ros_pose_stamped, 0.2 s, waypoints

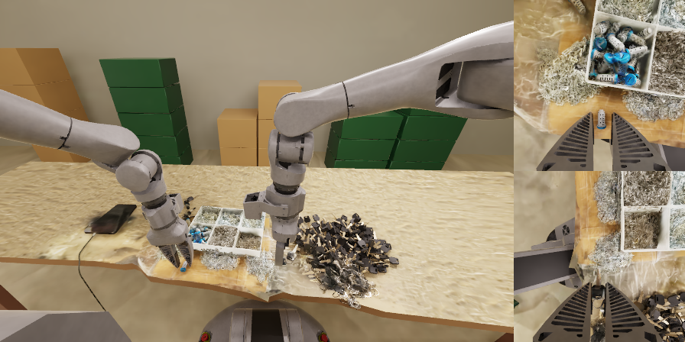R 141 -34 89, 0 0 -100, 98 -17 0, 22. L 173 256 24, 0 -11 -99, 2 -99 11, 31. Base. Camera -236 24 590, 86 1 -51, 1 -100 0
right_pose: {position: {x: 0.1408, y: -0.0340, z: 0.0892}, orientation: {x: -0.766, y: -0.643, z: -0.001, w: 0.002}}
right_gripper: {position: 0.0221}
left_pose: {position: {x: 0.1731, y: 0.2557, z: 0.0239}, orientation: {x: 0.998, y: 0.008, z: 0.000, w: 0.054}}
left_gripper: {position: 0.0310}
base: {forward: 0.0000, left: 0.0000, turn_left: 0.000}

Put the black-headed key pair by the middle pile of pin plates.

right_pose: {position: {x: 0.1455, y: -0.0062, z: 0.0907}, orientation: {x: -0.769, y: -0.639, z: -0.004, w: -0.001}}
right_gripper: {position: 0.0168}
left_pose: {position: {x: 0.1728, y: 0.2578, z: 0.0267}, orientation: {x: 0.999, y: 0.006, z: 0.000, w: 0.052}}
left_gripper: {position: 0.0323}
base: {forward: -0.0002, left: 0.0001, turn_left: 0.000}
